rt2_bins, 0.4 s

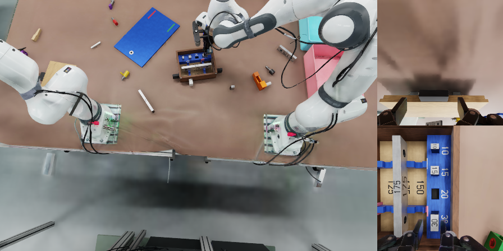R 402 -54 88, -3 10 -99, 98 20 -1, 26. L 218 902 63, -10 -71 -70, 99 -13 -2, 73. Camera -246 9 1035, 22 1 -98, 6 -100 0

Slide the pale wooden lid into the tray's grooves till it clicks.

0 128 128 131 128 128 128 180 127 120 120 128 128 128 33
